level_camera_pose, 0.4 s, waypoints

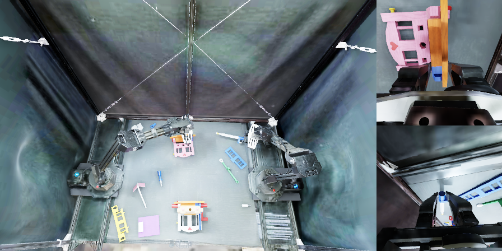R 384 1163 528, -19 95 23, -27 18 -95, 18. L 23 1145 527, -1 100 8, -8 -8 99, 28. Camera 1215, 2 88 47, 100 -2 0
R596791382481595523473518405018 L506786382499600508492492599028

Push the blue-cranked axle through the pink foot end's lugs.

R573791389469575559495560420000 L506786382499600508492492599000
